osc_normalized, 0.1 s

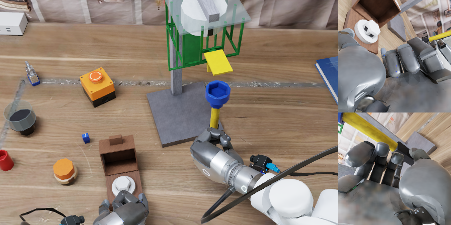R 525 -61 110, 98 -7 -20, -8 -100 -4, 18, tips -45 -146 237, -46 -176 237, -11 -127 172, 11 -127 167, 23 -134 139. L 382 144 54, 93 24 -26, 25 -97 0, 68, tips -82 126 220, -82 209 221, -32 148 127, -13 150 125, 2 166 111. Camera -5 -6 892, 60 6 -80, 7 -100 -2

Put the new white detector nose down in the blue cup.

[0.000, 0.000, 0.000, 0.000, 0.000, 0.000, 1.00, 0.000, 0.000, 0.000, 0.000, 0.000, 0.000, 0.000, 0.000, 0.000, 0.000, 0.000, 0.000, 0.000, 0.000, 0.000, 0.024, 0.000, -0.008, 0.000, 0.000, 0.000, -0.50, 0.000, 0.000, 0.000, 0.000, 0.000, 0.000, 0.000, 0.000, 0.000, 0.000, 0.000, 0.000, 0.000, 0.000, 0.000]
